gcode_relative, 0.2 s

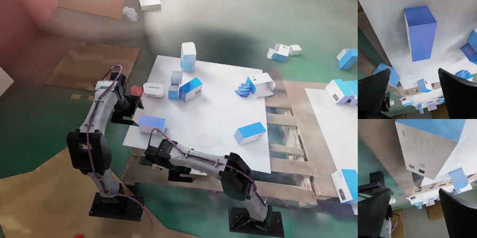R 169 -15 200, 23 -37 -90, 97 -1 25, 86. L 363 265 273, 20 -14 -97, 97 -10 22, 86. Camera -121 41 1025, 55 4 -84, 10 -100 2

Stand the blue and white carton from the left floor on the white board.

T1 G91 G1 X1.1 Y-0.9 Z-1.3 A0.0 B0.0 C0.0 S87.0
T2 G91 G1 X0.0 Y0.0 Z0.0 A0.0 B0.0 C0.0 S87.0
